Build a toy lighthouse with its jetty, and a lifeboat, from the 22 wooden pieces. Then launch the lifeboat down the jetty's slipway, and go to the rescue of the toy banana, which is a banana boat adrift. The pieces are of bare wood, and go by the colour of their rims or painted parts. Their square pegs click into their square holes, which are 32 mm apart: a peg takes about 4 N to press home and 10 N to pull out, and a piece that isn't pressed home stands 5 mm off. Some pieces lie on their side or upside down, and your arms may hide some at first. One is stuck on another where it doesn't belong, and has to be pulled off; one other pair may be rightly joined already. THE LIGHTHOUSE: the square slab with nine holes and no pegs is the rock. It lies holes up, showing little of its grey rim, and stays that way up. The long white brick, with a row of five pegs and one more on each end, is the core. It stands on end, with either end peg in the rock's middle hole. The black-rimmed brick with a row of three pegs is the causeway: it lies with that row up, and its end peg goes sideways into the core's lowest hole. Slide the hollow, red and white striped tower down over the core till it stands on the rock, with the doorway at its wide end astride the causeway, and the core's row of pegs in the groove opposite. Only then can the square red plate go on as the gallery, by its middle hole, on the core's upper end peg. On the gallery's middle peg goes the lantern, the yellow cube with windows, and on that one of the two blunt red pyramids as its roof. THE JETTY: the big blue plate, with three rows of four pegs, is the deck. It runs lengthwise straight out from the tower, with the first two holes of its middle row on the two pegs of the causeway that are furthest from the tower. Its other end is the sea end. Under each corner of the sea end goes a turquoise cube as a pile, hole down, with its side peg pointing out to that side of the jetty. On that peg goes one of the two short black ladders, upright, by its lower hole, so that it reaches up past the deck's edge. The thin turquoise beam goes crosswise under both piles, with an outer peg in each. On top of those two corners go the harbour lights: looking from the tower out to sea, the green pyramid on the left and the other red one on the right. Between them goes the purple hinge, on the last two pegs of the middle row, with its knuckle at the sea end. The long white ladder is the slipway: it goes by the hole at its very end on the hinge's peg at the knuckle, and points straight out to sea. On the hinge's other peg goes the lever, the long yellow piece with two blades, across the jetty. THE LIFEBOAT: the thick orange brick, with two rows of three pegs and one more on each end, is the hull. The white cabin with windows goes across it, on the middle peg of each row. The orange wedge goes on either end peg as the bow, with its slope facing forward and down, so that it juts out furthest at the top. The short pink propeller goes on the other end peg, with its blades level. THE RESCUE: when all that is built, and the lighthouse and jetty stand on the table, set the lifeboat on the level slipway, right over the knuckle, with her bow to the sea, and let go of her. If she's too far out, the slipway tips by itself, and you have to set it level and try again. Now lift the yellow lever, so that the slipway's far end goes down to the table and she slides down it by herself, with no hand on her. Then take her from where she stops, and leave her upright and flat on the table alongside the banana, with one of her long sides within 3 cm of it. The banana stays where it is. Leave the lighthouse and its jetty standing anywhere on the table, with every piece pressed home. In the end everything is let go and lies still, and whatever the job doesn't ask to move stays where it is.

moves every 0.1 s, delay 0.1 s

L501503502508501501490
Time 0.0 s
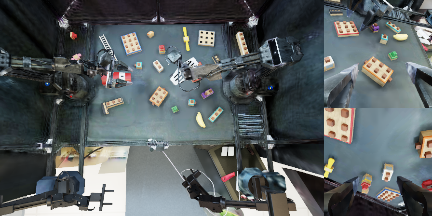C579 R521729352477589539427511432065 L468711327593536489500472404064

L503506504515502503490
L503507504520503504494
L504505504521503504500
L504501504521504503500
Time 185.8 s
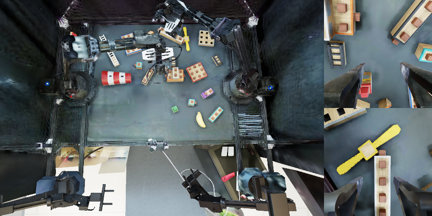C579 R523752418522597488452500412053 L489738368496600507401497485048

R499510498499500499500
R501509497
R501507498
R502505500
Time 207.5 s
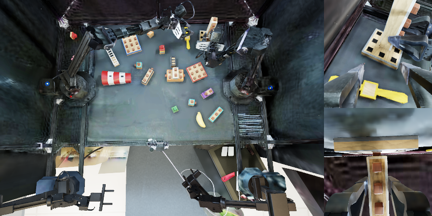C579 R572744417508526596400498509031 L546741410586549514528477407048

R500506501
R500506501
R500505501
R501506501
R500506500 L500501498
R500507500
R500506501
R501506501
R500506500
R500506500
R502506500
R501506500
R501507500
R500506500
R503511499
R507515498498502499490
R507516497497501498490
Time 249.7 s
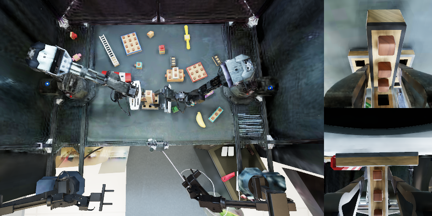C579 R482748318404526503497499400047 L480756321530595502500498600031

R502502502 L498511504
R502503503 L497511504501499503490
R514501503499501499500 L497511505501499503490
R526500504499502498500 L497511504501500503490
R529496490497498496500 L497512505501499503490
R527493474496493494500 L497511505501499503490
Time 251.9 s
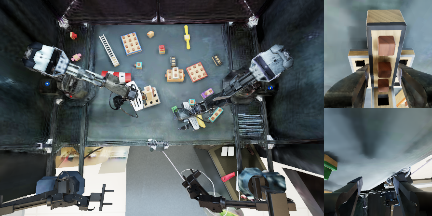C579 R520751282439571465538487408052 L477749323526596514461498592031

R534499488503492489500 L500505500501487502490
R539500490504491488500 L500505499501486503490
R535500493505492489500 L500506500502487503490
R536499495507491490500 L501507499502486503490
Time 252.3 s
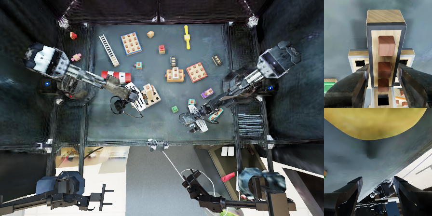C579 R532751278453580462545484412052 L477748323524595518446498584031

R539498498508490490500 L500508498502485502490
R535497499507491491500 L500508499502487503490
R536497502507492490500 L501508498502487502490
R539497505508492489500 L502509498502486502490
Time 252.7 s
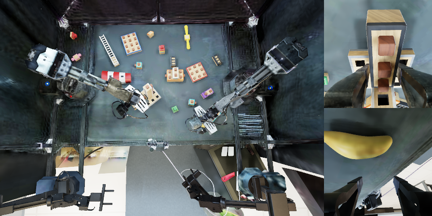C579 R544751277467587465553486416052 L476747322521595522432498573031

R535497505507494491500 L501509499502487502490
R537497509508493491500 L501509498502487503490
R539496512510493490500 L501508498501485503490
R535496513509494491500 L502508498502487503490
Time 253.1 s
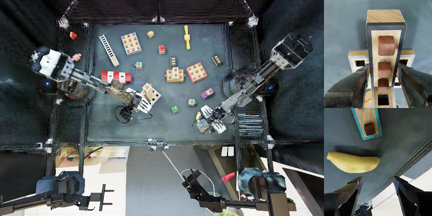C579 R557749279479593471559488420052 L476747321517595525420498560031

R534495516510494491500 L502508498502486502490
R536494520512493491500 L501508497501485502490
R532494520511494492500 L501509497501487503490
R533493521512494492500 L501509498501486503490
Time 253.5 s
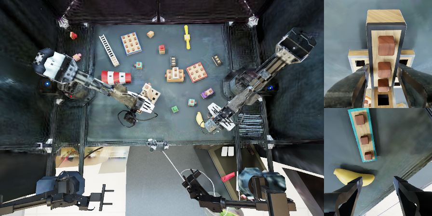C579 R568746285491598482566492425052 L475747319512595527411498545031

R532492524513495493500 L502509497502486502490
R531493526513495493500 L501508497502486502490
R529501527513496494500 L502508495502485503490
R527510530513496494500 L503507496501482503490
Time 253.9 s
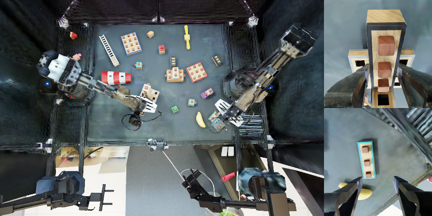C579 R578744293498600495570498429052 L475747317507595529404498529031

R518510522509497496500 L502508498501487502490
R510508512505499497500 L502508497502486502490
R504504505503500499500 L504507496502482502490
R502503503 L504507495501479502490
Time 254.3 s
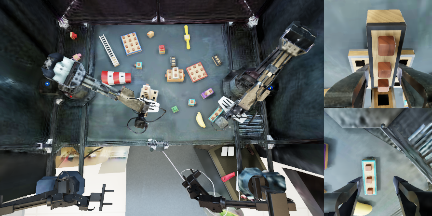C579 R583746298501600502572501431052 L475747315501595530400498509031

R502503502 L504507494501479502490
R501503502 L504507496501479502490
R502503502 L504507497501478503490
R501502502 L505507498502478502490
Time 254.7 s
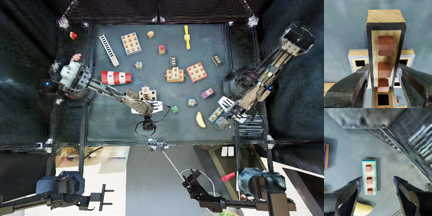C579 R583746298501600502573501431052 L476747311494595529401499483031

R502503502 L506506497502478502490
R501503502 L506506497501478502490
R501503502 L506506497501478502490
R501503502 L506506498501478502490
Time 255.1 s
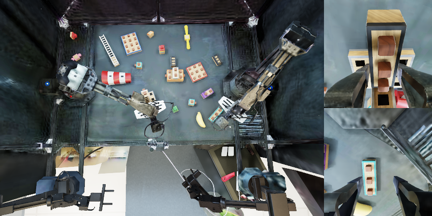C579 R583746298501600502572501431052 L477747306486595527409499458031

R502503502 L506507498501478502490
R501503503 L506506499501477502490
R501503502 L506506499501477502490
R501503502 L503507501501485502490
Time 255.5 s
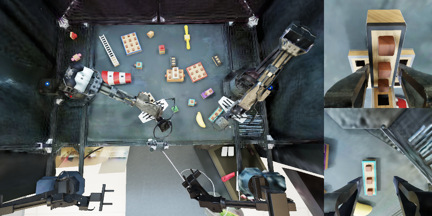C579 R583746298501600502572501431052 L478747302480595522423499436031

R501503502 L504506501501485502490
R501503502 L504506500501482503490
R501503502 L505506499501479502490
R501503502 L505507501501478502490
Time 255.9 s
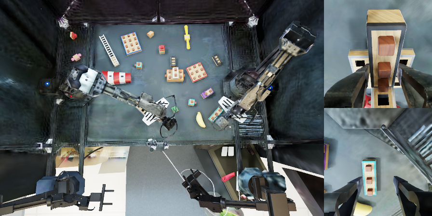C579 R583746298501600502572501431052 L479747299475595518438498422031

R501503502 L503506502501485502490
R501503501 L502506504501492502490
R501503501 L502506505501497502490
R501503502 L501505505
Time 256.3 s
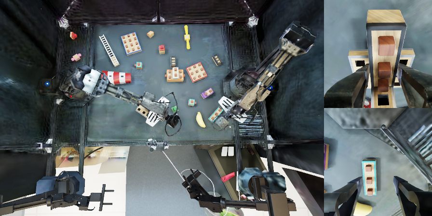C579 R583746298501600502572501431052 L480747297473595515447498415031

R501503502 L501507506502498502490
R501503502 L501506505
R501503502 L502506505
R501503502 L500506506
